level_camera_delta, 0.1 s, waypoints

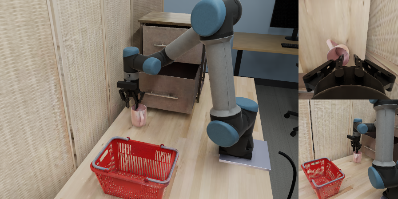R -86 648 1167, -1 100 0, -96 -1 29, 36. Camera 752, 0 46 89, 100 0 0

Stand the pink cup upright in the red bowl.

R500521498500500500499
